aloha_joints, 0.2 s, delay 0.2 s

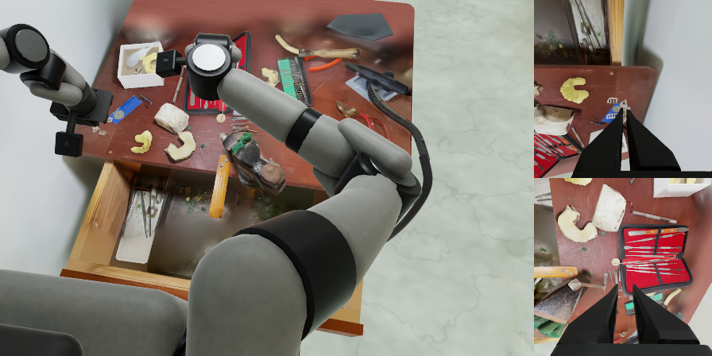R joints -45 25 -55 -110 -36 56 -78, 492 -5 117, 20 14 -97, 97 9 22, 22. L joints -89 42 -107 -81 -46 -38 -34, 414 258 74, 12 19 -97, -2 98 19, 5. Camera 30 -182 747, 40 8 -92, 12 -99 -4
[-1.555, 0.732, -1.872, -1.407, -0.807, -0.667, -0.601, 0.05, -0.780, 0.443, -0.957, -1.917, -0.632, 0.982, -1.367, 0.24]

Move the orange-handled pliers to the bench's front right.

[-1.501, 0.701, -1.875, -1.406, -0.822, -0.610, -0.601, 0.00, -0.754, 0.529, -0.872, -1.896, -0.605, 0.805, -1.342, 0.24]
